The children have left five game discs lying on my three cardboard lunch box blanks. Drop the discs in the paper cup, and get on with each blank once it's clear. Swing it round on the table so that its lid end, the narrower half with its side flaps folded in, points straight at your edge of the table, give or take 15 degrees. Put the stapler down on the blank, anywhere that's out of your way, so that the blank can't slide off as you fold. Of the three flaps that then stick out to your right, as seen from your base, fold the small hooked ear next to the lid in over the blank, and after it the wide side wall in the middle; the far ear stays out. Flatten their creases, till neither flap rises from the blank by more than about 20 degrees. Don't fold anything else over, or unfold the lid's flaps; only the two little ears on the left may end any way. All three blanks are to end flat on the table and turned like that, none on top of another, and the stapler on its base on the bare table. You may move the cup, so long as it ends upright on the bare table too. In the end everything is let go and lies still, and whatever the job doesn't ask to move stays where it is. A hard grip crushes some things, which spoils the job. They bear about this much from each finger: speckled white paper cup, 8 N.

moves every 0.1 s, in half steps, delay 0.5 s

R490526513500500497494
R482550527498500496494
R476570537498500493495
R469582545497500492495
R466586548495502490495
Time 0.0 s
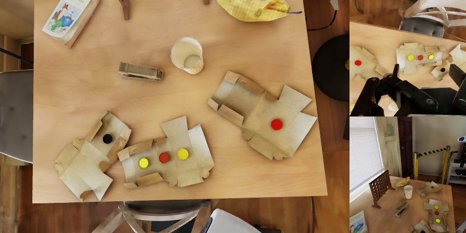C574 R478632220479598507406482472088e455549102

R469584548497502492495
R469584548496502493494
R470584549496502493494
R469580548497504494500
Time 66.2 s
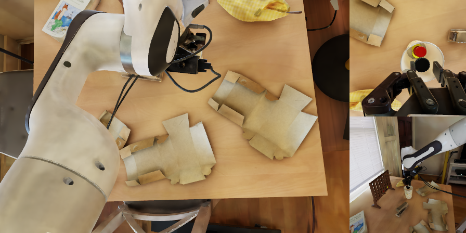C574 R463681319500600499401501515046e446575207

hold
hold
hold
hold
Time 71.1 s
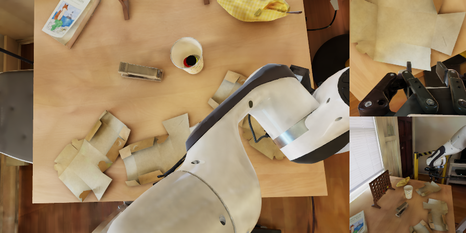C574 R541704275499600498544502590049e465578207

R510512518
R510512518
R509512514
R507510510
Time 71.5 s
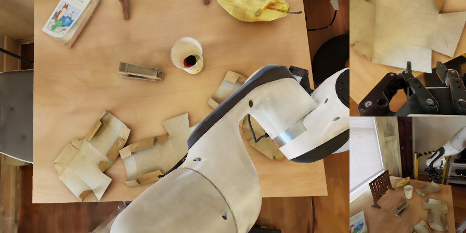C574 R542706275499600498544502590049e466579208

R504506504
hold
hold
R497496500
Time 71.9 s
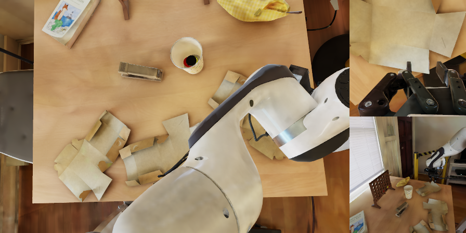C574 R542707277499600499544501590049e466580208

R499496499
R499498499
R497498497
R497498497
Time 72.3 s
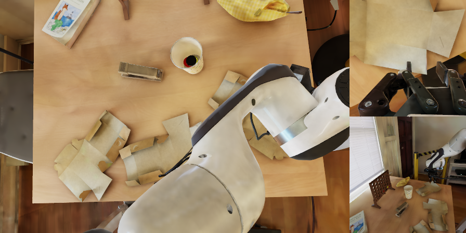C574 R543708278500600500543500590049e467581209

R497498497
R497498497
R497498497
R497498497
R497498497
R497498497
R497498497
R497498497
R497498497
R497498497
R497498497499500501460
R497498497499500501460
R497498497499500501460
R497498497499500501464
R497498497499500501473
R497498497499500501483
R497498497500500500493
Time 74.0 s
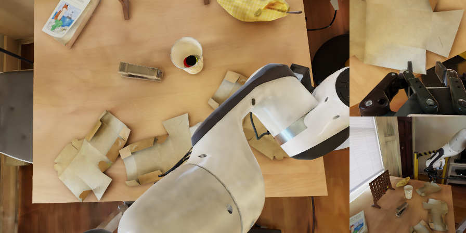C574 R543708278500600500543500590042e467581209

hold
hold
hold
hold
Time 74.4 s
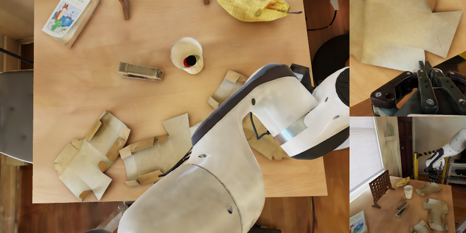C574 R543708278500600500543500590005e467581209

hold
hold
hold
R509500525500484500498
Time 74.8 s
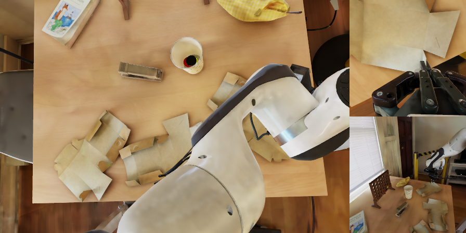C574 R543707277499600500544500590003e467580208

R518500550500468500498
R520500569500456500498
R525506579499450499498
R525516579497446500498
R522522576496446499498
R518524575496446499498
R513524573496446499498
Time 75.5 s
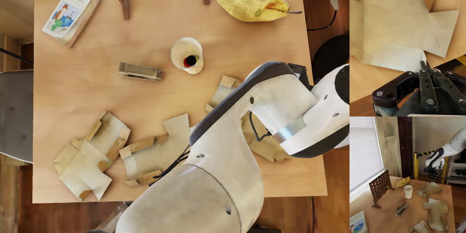C574 R542705282499600501532499595003e467581209

R506524569497444500498
R503522566497444500498
R497522561499444499498
R494522558497446497498
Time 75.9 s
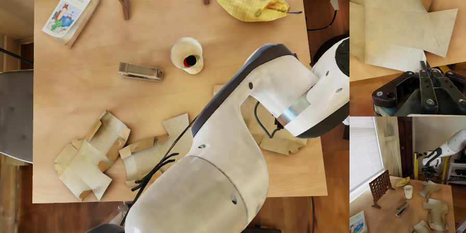C574 R542704291499600501509499600003e470585210

R487522554497446497498
R483522550496446499498
R477522544497446500498
R476522540497446500498
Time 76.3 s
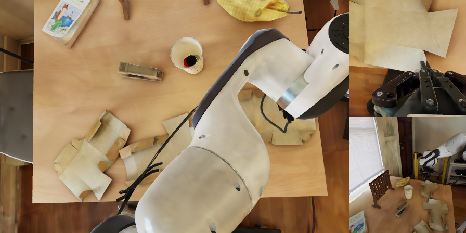C574 R539705301499600501476499597003e472591212

R473520532497446500498
R470520526499446499498
R465520522499446499498
R462518517499446499498
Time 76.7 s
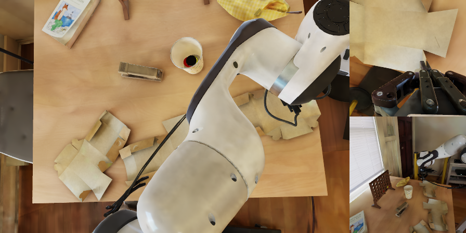C574 R534705308500600500450499587003e473595214

R458516512499444499498
R455512507500444497498
R450508500500446497498
R446508490501446496498
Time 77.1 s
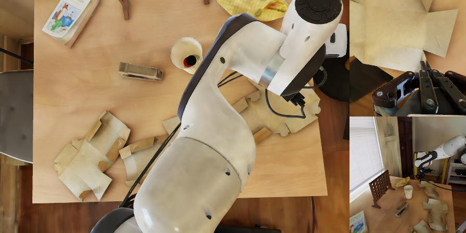C574 R527705312499600500428499569003e472596214

R441506480501446496498
R441506472500446497498
R444504463498450496498
R451504462500456497498
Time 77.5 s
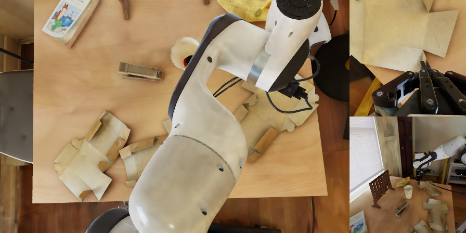C574 R519707315498600500411499546003e470595214

R461504463500462497498
R471504467500468497498
R481504471501476496498
R488504475501480496498
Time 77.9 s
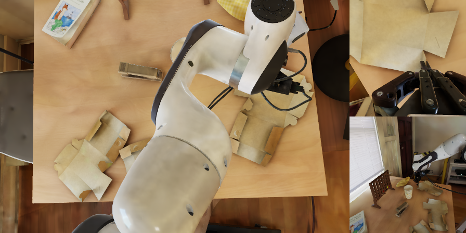C574 R510707314499600500403499523003e467591214

R491504478501484496498
R492504482501486496498
R494504483503486497498
R493506485503486497498
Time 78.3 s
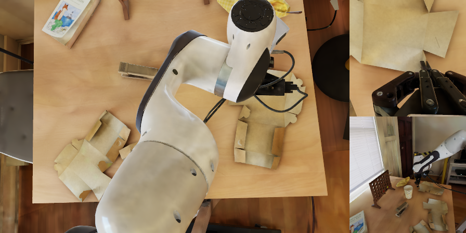C574 R502707310498600499400498503003e465586212

R498506487501490496498
R503504491501496496498
R507504496
R510504498
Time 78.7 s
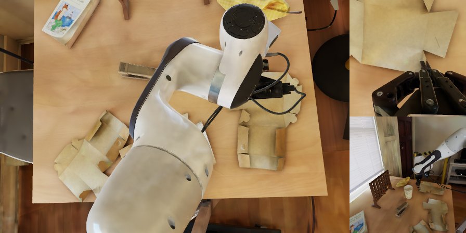C574 R499707307499600499400499494003e464582210

R511506500
R511506500
R510506501
R508504500
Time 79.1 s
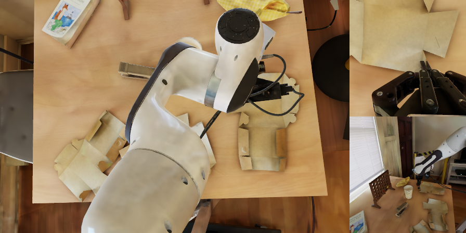C574 R497707305499600499401499489003e463581209

R507502501
R506502500
R504502501
R504502501
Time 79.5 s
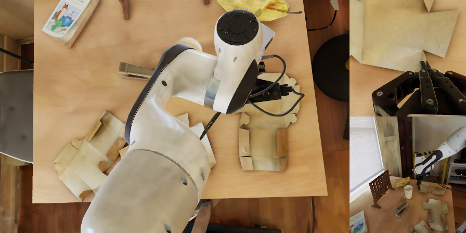C574 R498707305500600499401500488003e463580209

R504502501
hold
hold
hold
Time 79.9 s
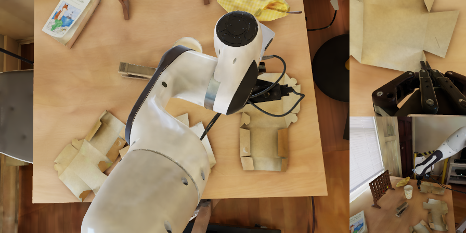C574 R498707305500600500401500488003e463580209

R500502503500500500528
R499502501500500500528
R499502501500500500526
R499502501500498500516
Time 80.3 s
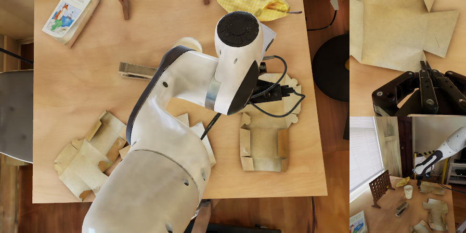C574 R499707305500600500401500489003e463580209

R499502501500498500507
hold
hold
hold
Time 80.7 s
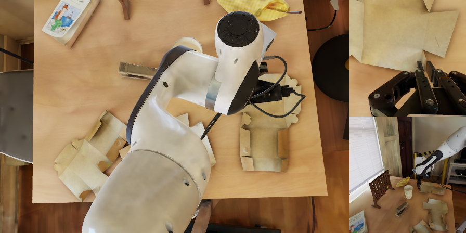C574 R499707305500600500401500489023e463580209

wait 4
R500468503
R500436503
R490412490500512500500
R477396472499524501500
R462414450496538502500
R450440431494548503500
R443466418494554503505
